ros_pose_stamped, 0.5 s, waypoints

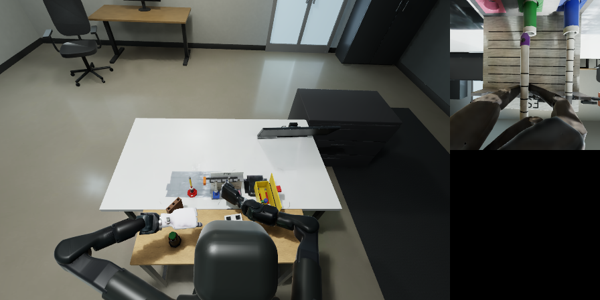R 571 12 147, 93 1 -36, -1 100 -2, 8, tips 5 103 174, 7 133 189, -8 97 125, -27 96 127, -46 98 126. L 308 150 243, 1 -34 -94, 1 -94 34, 30, tips 37 97 157, 40 150 167, 39 104 106, 57 107 99, 74 111 95. Camera -47 37 1144, 66 0 -75, 3 -100 3
right_pose: {position: {x: 0.5714, y: 0.0121, z: 0.1469}, orientation: {x: -0.011, y: 0.823, z: -0.004, w: 0.568}}
right_gripper: {position: 0.0081}
right_thumb: {thumb_x: 0.0052, thumb_y: 0.1033, thumb_z: 0.1736}
right_index: {index_x: 0.0068, index_y: 0.1331, index_z: 0.1893}
right_middle: {middle_x: -0.0075, middle_y: 0.0967, middle_z: 0.1254}
right_ring: {ring_x: -0.0270, ring_y: 0.0962, ring_z: 0.1268}
right_little: {little_x: -0.0462, little_y: 0.0984, little_z: 0.1256}
left_pose: {position: {x: 0.3084, y: 0.1496, z: 0.2431}, orientation: {x: 0.985, y: 0.007, z: 0.005, w: 0.174}}
left_gripper: {position: 0.0295}
left_thumb: {thumb_x: 0.0366, thumb_y: 0.0970, thumb_z: 0.1569}
left_index: {index_x: 0.0395, index_y: 0.1502, index_z: 0.1667}
left_middle: {middle_x: 0.0385, middle_y: 0.1040, middle_z: 0.1055}
left_ring: {ring_x: 0.0574, ring_y: 0.1066, ring_z: 0.0994}
left_little: {little_x: 0.0736, little_y: 0.1108, little_z: 0.0947}

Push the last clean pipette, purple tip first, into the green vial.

right_pose: {position: {x: 0.6002, y: 0.0195, z: 0.1395}, orientation: {x: -0.011, y: 0.822, z: 0.000, w: 0.569}}
right_gripper: {position: 0.0005}
right_thumb: {thumb_x: 0.0052, thumb_y: 0.1031, thumb_z: 0.1736}
left_pose: {position: {x: 0.3084, y: 0.1497, z: 0.2430}, orientation: {x: 0.985, y: 0.006, z: 0.005, w: 0.173}}
left_gripper: {position: 0.0348}
left_thumb: {thumb_x: 0.0366, thumb_y: 0.0978, thumb_z: 0.1567}
left_index: {index_x: 0.0395, index_y: 0.1499, index_z: 0.1667}
